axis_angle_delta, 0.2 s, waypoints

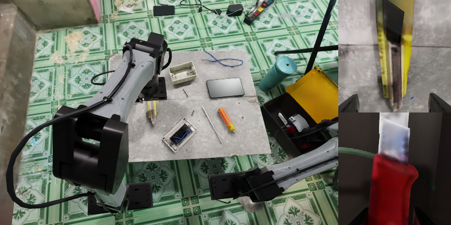R 172 -623 -211, 13 -17 -98, 41 -89 21, 35. L 313 79 73, -5 1 -100, 1 -100 -1, 59. Camera 79 64 668, 29 -7 -95, -10 -99 4

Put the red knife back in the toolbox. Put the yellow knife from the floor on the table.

right position: 0.2 -0.6 -0.7; rotation: -0.64 -0.66 0.40 0.9; gripper: 0.0
left position: 1.0 1.6 4.4; rotation: -0.09 -0.99 -0.07 6.4; gripper: 9.8
